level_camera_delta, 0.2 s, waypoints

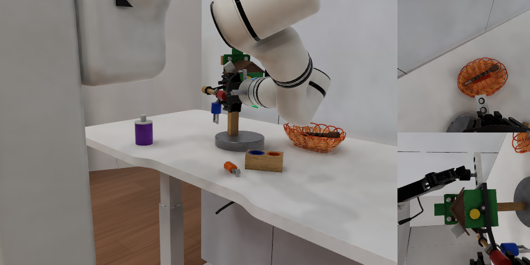R 61 114 871, -33 12 94, 5 99 -11, 41. L 192 65 981, 34 94 9, 20 2 -98, 24. Camera 282, 0 24 97, 100 0 0

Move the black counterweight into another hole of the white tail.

R500499500500500500501 L504486500501500498476
